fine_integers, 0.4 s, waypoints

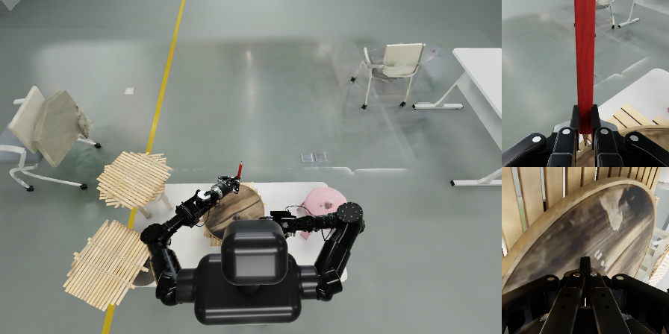R 286 8 286, 25 68 -69, -10 73 68, 0. L 522 43 310, 69 -58 -42, -63 -78 4, 13. Camera -95 5 1431, 52 -3 -85, -2 -100 2
28589,793,28582,-19,26555,10707,0,52240,4287,31025,22382,-7606,14015,1314

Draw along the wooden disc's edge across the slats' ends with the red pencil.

28395,499,28098,9,26744,10515,0,52170,8879,30824,22813,-6476,14115,0
